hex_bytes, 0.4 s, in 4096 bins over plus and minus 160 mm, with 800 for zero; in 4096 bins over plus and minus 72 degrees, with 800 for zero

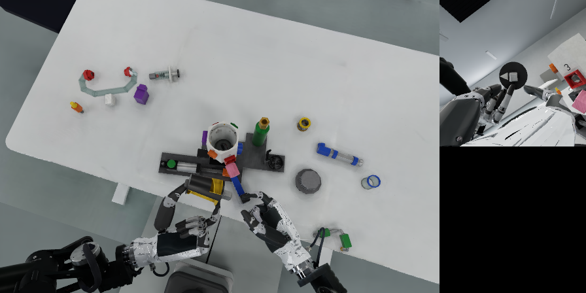R 38 608 52, -79 -48 39, 8 54 84, 29, tips 0 102 196, -1 163 205, -11 117 143, -31 122 144, -48 129 144. L -48 593 68, 41 -20 89, 88 34 -33, 64, tips 26 87 198, 27 177 208, 31 119 145, 50 121 142, 66 128 140. Camera 760, -2 96 27, 100 2 0

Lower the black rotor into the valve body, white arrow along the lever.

8008028068007FF7FE9FF8008008008008008008008008008008008008008008007FF7FF80E80A7FB803CFB800800800800800800800800800800800800800800800
